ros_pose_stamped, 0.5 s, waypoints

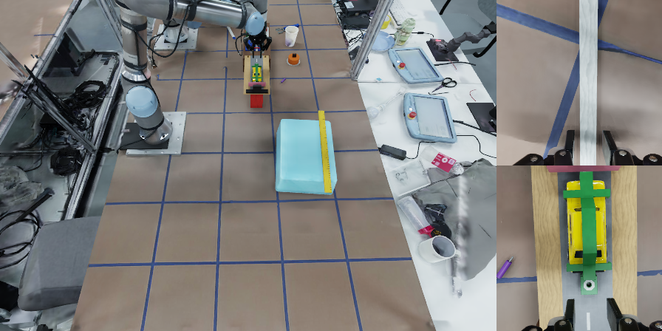R 481 -8 157, -1 -4 -100, -100 2 0, 33. L 278 570 16, 0 0 -100, -94 -33 0, 29. Camera 434 -1117 997, 0 49 -87, 100 -1 -1
right_pose: {position: {x: 0.4810, y: -0.0078, z: 0.1573}, orientation: {x: 0.701, y: -0.713, z: 0.013, w: 0.017}}
right_gripper: {position: 0.0332}
left_pose: {position: {x: 0.2784, y: 0.5696, z: 0.0157}, orientation: {x: 0.815, y: -0.579, z: -0.002, w: 0.000}}
left_gripper: {position: 0.0292}

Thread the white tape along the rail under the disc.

right_pose: {position: {x: 0.4811, y: -0.0076, z: 0.1576}, orientation: {x: 0.700, y: -0.714, z: 0.013, w: 0.016}}
right_gripper: {position: 0.0323}
left_pose: {position: {x: 0.2784, y: 0.5695, z: 0.0135}, orientation: {x: 0.815, y: -0.579, z: -0.002, w: 0.000}}
left_gripper: {position: 0.0294}
